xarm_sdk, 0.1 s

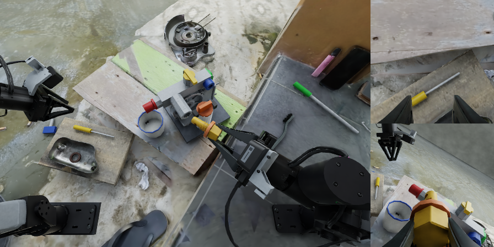R 168 -67 366, 57 82 -4, 72 -48 50, 28. L 299 347 247, 28 -45 -84, -68 -71 15, 37. Camera 54 0 692, 39 0 -92, 0 -100 0
right.set_servo_cartesian([168.4, -67.0, 365.9, 95.2, -60.1, 140.5])
right.set_gripper_position(240)
left.set_servo_cartesian([298.9, 346.9, 247.4, 169.7, -30.9, -38.5])
left.set_gripper_position(318)

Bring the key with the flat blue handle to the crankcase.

right.set_servo_cartesian([176.7, -75.2, 343.8, 94.4, -31.2, 131.7])
right.set_gripper_position(0)
left.set_servo_cartesian([309.9, 410.9, 211.6, 169.5, -16.8, -25.9])
left.set_gripper_position(308)
